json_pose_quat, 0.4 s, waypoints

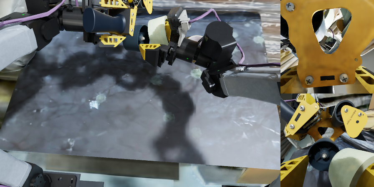R 398 17 196, 37 93 -2, 91 -36 -20, 81. L 378 83 274, 5 -99 -12, 74 -5 67, 60. Camera 27 -7 663, 40 8 -92, 7 -100 -5
{"right": {"position": [0.398, 0.017, 0.196], "rotation": [0.451, -0.628, -0.339, -0.536], "gripper": 0.081}, "left": {"position": [0.378, 0.083, 0.274], "rotation": [0.614, 0.679, 0.317, -0.249], "gripper": 0.060}}

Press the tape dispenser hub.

{"right": {"position": [0.389, 0.010, 0.208], "rotation": [0.452, -0.624, -0.343, -0.537]}, "left": {"position": [0.377, 0.083, 0.276], "rotation": [0.615, 0.678, 0.315, -0.253], "gripper": 0.022}}
